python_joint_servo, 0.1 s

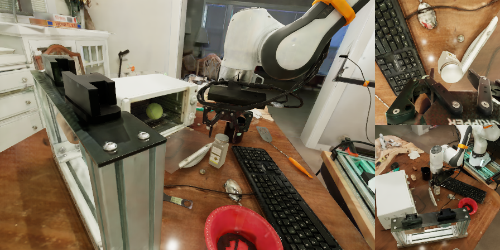R joints 12 13 -4 -133 1 147 89, 517 75 103, 0 0 -100, 99 14 0, 67. Camera 466 588 384, 28 -85 -45, -93 -36 11
arm.servo_j([0.210, 0.231, -0.065, -2.318, 0.019, 2.563, 1.558])
arm.gripper.move(0.067)

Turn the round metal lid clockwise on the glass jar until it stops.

arm.servo_j([0.210, 0.235, -0.064, -2.314, 0.020, 2.564, 1.557])
arm.gripper.move(0.026)
